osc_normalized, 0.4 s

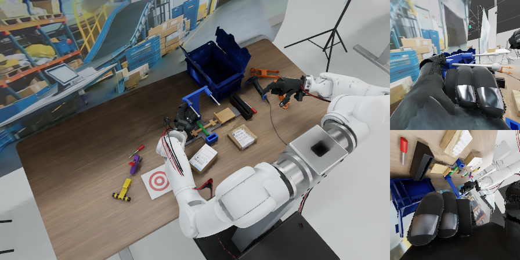R 307 -268 218, -24 90 -36, -96 -26 -3, 72, tips -44 -99 194, -36 -193 195, -19 -128 102, 4 -122 105, 16 -120 95. L 517 43 215, 68 -50 53, -1 -73 -68, 18, tips -14 119 192, -17 153 194, -21 118 118, -1 114 120, 10 115 110. Camera -109 453 1187, 43 -31 -85, -58 -81 0

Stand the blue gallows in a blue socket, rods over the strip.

[0.000, 0.000, 0.000, 0.000, 0.000, 0.000, -0.52, 0.000, 0.000, 0.000, 0.000, 0.000, 0.000, 0.000, 0.000, 0.000, 0.000, 0.000, 0.000, 0.000, 0.000, 0.000, -0.003, -0.003, -0.064, 0.004, -0.002, -0.003, 1.00, 0.000, 0.000, 0.000, 0.000, 0.000, 0.000, 0.000, 0.000, 0.000, 0.000, 0.000, 0.000, 0.000, 0.000, 0.000]
